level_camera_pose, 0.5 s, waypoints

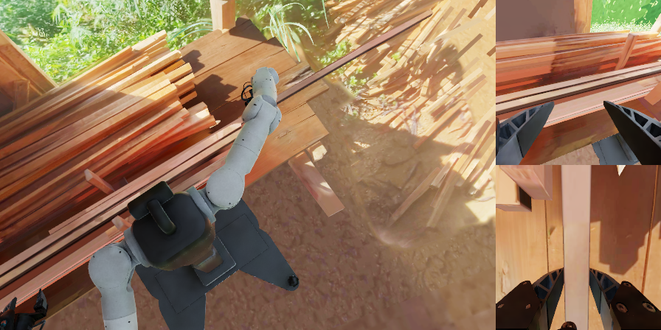R 52 1523 791, -9 99 -8, -56 1 83, 31. L -748 1293 -36, -25 58 77, 95 1 30, 80. Camera 1563, 0 95 32, 100 0 0
R513881448491599492444501583031 L313823241475558577595501530080

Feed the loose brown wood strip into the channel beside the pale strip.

R513870449491599494443499582000
